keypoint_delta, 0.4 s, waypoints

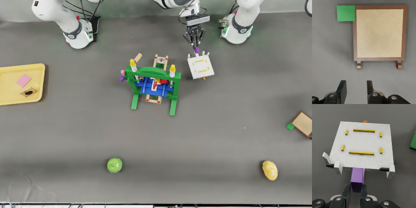R 194 940 670, 17 73 -66, -96 -1 -26, 15. L 804 959 146, 4 100 -2, 72 -1 70, 29. Camera 1061, -4 95 32, 100 4 0

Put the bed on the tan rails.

R364458506431497482458497503 L500500500503500503497500496
